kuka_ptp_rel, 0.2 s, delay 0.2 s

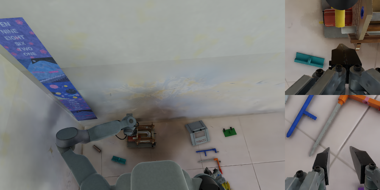R joints -124 43 20 100 93 23 18, 86 -457 65, 46 -26 -85, -76 -61 -22, 31. L joints -6 -52 74 -100 -149 23 -67, 361 106 199, -4 1 -100, -7 -100 -1, 0. Camera 64 36 1572, 41 -3 -91, -8 -100 -1

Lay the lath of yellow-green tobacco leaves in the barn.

R: PTP_REL {A1 -2.62, A2 1.84, A3 2.97, A4 -0.64, A5 4.50, A6 -1.23, A7 -2.15}
R: GRIP(29.6)
